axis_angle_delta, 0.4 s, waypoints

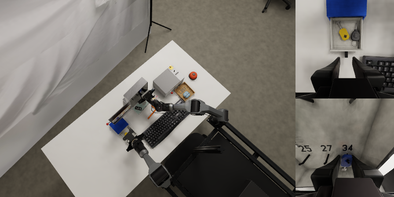R 564 -7 112, 95 1 -31, 1 -100 0, 28. L 319 284 63, 24 2 -97, 4 -100 -1, 33. Camera 189 252 1434, 21 -19 -96, -68 -73 -1

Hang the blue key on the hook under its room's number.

right position: 0.2 -0.3 -0.4; rotation: 0.02 0.81 -0.59 0.1; gripper: 1.8
left position: 3.1 -0.3 1.6; rotation: -0.05 -0.99 -0.15 3.4; gripper: 4.3
